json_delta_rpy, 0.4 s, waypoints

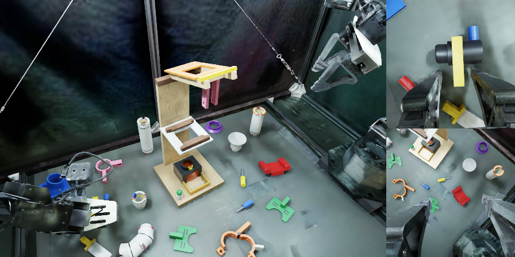R 94 -239 352, 41 41 -81, 71 -71 0, 68. L 185 267 20, 48 -15 -86, -30 -95 -1, 40. Camera -225 189 633, 67 -32 -67, -42 -91 1

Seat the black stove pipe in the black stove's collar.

{"right": {"position": {"x": 0.1, "y": -0.1, "z": -0.1}, "rotation": {"roll": -0.1, "pitch": 0.0, "yaw": -0.1}}, "left": {"position": {"x": -0.5, "y": -0.7, "z": -1.1}}}
